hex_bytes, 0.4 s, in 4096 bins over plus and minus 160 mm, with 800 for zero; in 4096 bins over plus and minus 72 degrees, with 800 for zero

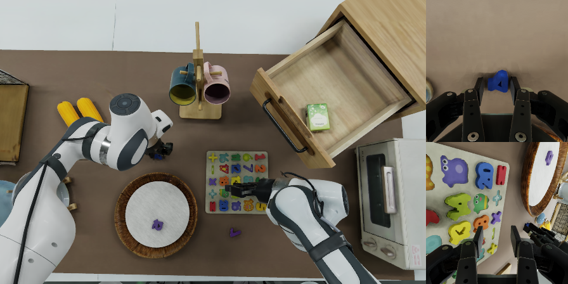R 64 791 -36, -74 67 6, -67 -73 -11, 41. L -204 844 77, 0 97 -26, 100 0 -3, 40. Camera 859, 0 99 15, 100 0 0

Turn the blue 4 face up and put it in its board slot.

8D890D6F754E887AB286D7FB7F67FB8008008008A4
